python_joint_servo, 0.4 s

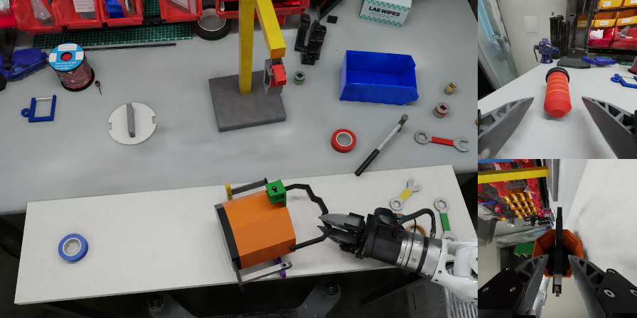R joints -156 -20 128 -121 151 44 10, 333 -140 81, 43 89 -17, -26 -6 -96, 31. L joints 56 -3 -25 -71 -99 -11 -1, 544 672 24, 89 31 -32, 33 -94 1, 76. Camera 94 51 899, 44 -4 -90, -8 -100 0
right.servo_j([-2.729, -0.343, 2.234, -2.112, 2.638, 0.761, 0.168])
right.gripper.move(0.031)
left.servo_j([0.977, -0.044, -0.442, -1.246, -1.736, -0.197, -0.015])
left.gripper.move(0.076)

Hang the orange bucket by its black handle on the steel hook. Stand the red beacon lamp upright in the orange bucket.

right.servo_j([-2.731, -0.347, 2.243, -2.117, 2.643, 0.760, 0.153])
right.gripper.move(0.000)
left.servo_j([0.975, -0.060, -0.445, -1.231, -1.722, -0.183, -0.015])
left.gripper.move(0.035)
